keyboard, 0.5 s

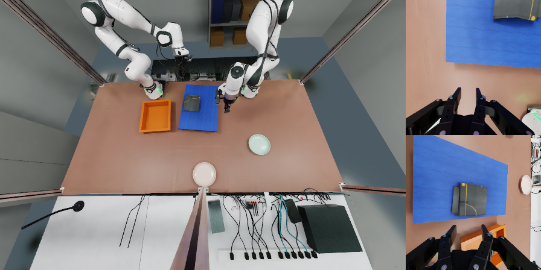R -185 759 800, 6 88 -46, -3 -46 -89, 57. L 168 787 502, -1 100 0, 4 0 100, 35. Camera 1051, -2 94 34, 100 2 0

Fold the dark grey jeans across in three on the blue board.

R> d1
